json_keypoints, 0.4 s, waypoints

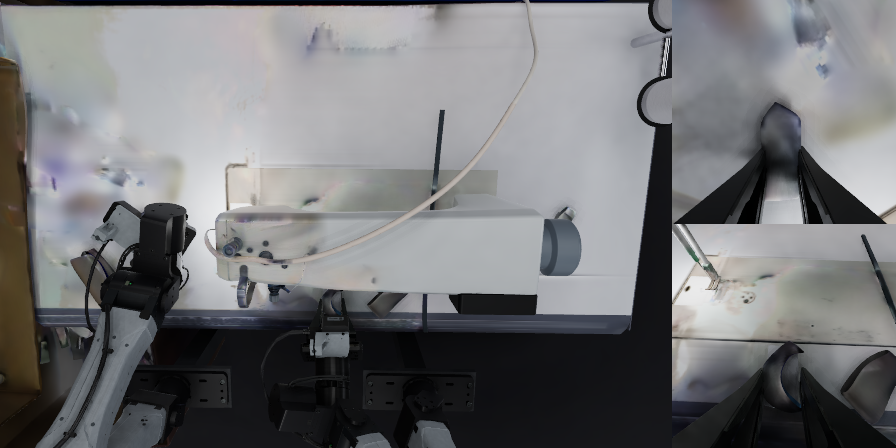R 173 -66 38, 75 3 -66, 5 -100 1, 36. L 309 232 14, 20 30 -93, 83 -56 -1, 30. Camera 480 -88 857, -19 2 -98, 0 -100 -2
{"right": {"points": [82.8, -69.7, 116.6, 171.9, -38.4, 37.4, 174.6, -94.1, 38.1]}, "left": {"points": [284.5, 195.6, 126.0, 329.5, 217.9, 14.1, 287.7, 246.3, 14.4]}}

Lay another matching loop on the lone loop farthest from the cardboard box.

{"right": {"points": [82.7, -70.7, 118.5, 170.7, -25.4, 39.4, 175.5, -106.6, 39.9]}, "left": {"points": [276.4, 193.7, 165.7, 320.5, 215.7, 53.8, 282.3, 243.9, 54.3]}}
